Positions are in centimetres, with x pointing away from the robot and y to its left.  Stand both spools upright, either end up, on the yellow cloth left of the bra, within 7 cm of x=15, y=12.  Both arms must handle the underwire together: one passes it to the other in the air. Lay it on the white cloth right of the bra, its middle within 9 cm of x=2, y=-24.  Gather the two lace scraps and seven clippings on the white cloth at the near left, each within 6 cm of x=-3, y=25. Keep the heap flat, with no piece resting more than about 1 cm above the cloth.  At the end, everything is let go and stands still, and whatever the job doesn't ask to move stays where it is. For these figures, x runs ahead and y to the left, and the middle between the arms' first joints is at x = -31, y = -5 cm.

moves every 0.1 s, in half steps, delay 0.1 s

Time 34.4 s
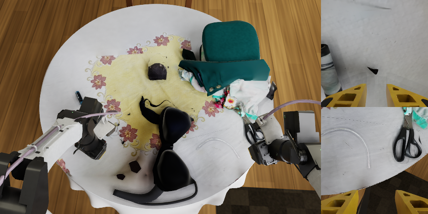C563 R580692311483591538592501539038 L449722322500600499583499444019

L589474621504550499500
L599482631504558499500
L600484629504560499500
L586482612504554499500
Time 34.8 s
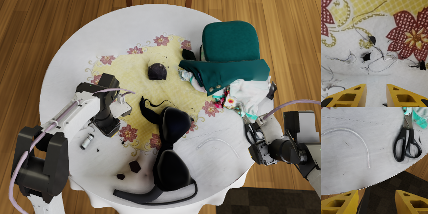C563 R580692311483591538592501539038 L463721342499600498566499425019

L576484597504550499500
L557486565504538499500
L545488547504528499500
L529488521502518498500
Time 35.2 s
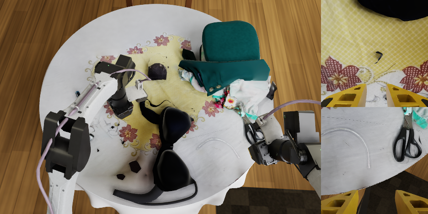C563 R580692311483591538592501539038 L471720356500600499550499413019

L523490512502512498500
L518490503502508500500
L516490502
L516492500
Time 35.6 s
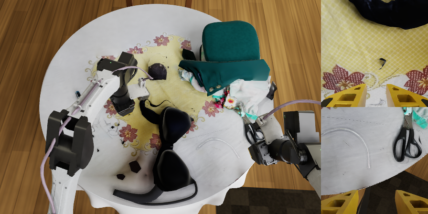C563 R580692311483591538592501539038 L472720357500600500548500412019

L516492500
L514494500
L508496499
hold
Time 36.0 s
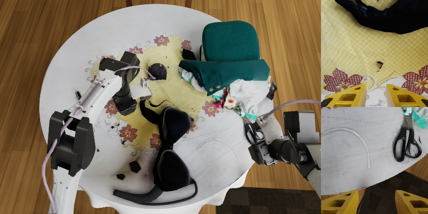C563 R580692311483591538592501539038 L474719357500600500546500411019

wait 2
L500510500
L503520496
L501530494
L502540490496498501500
L500542488494498501500
